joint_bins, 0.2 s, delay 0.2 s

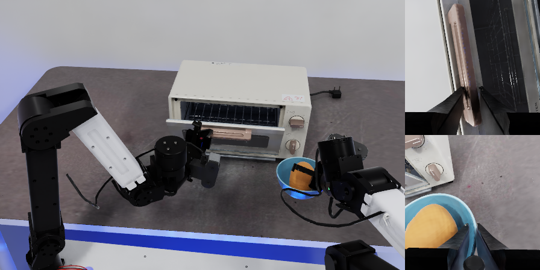R joints 23 26 24 -36 20 32, 219 -277 117, 79 -4 -61, -22 -95 -23, 9. L joints -59 99 32 66 -38 99, 303 -1 156, 93 -37 -1, 5 16 -99, 19. Camera -485 -78 734, 80 9 -59, 11 -99 0

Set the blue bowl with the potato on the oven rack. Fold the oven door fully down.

107 129 131 128 111 115 0 124 132 125 137 124 132 0
